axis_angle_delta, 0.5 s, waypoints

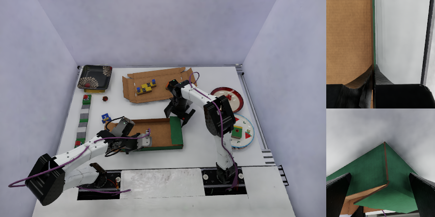R 302 -84 42, -10 3 -99, -59 -81 3, 92. L 145 112 45, 4 -63 -78, -100 -3 -3, 2. Camera -158 4 953, 51 -2 -86, -3 -100 1

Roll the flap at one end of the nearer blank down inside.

right position: 0.5 -0.1 0.7; rotation: 0.42 -0.79 -0.44 2.6
left position: -0.1 -0.1 -0.4; rotation: 0.48 -0.54 -0.69 2.3; gripper: 0.0
